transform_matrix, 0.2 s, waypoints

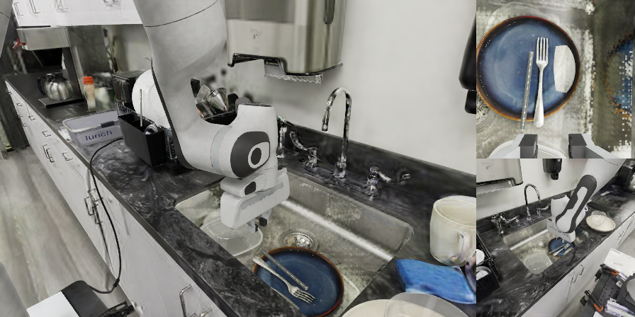R 498 -30 166, -7 -6 -100, -100 6 7, 24. Camera 48 -389 617, 66 61 -43, 66 -75 -4
matrix: -0.056 -0.996 -0.074 0.498 -0.996 0.061 -0.063 -0.030 0.067 0.070 -0.995 0.166; gripper: 0.024

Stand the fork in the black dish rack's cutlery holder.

matrix: -0.066 -0.995 -0.073 0.509 -0.996 0.070 -0.063 -0.030 0.068 0.069 -0.995 0.149; gripper: 0.025
